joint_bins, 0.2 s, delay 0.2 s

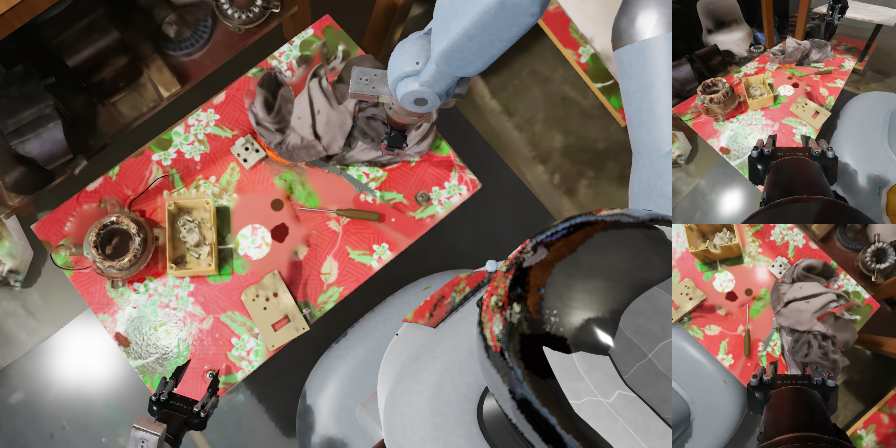R joints 47 65 -130 106 119 -17 14, 375 -192 107, 7 5 -100, 69 -73 1, 42. L joints 103 -40 -39 -104 -12 6 42, 265 284 89, 37 -55 -75, -83 -56 -1, 49. Camera 113 129 1287, 17 -13 -98, -62 -78 0

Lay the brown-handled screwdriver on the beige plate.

114 130 141 131 131 133 148 105 128 128 128 128 128 128 128 123
